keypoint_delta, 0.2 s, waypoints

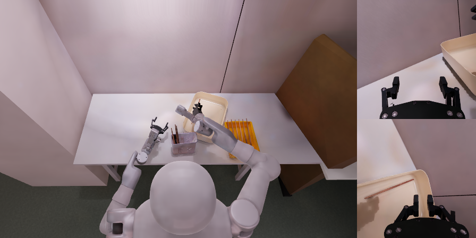R 104 996 727, -10 47 88, 42 -78 47, 15. L -106 1068 666, 39 -8 92, 90 26 -36, 69. Camera 1206, 0 84 54, 100 0 0

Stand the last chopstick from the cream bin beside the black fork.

R496513511503513493517512497
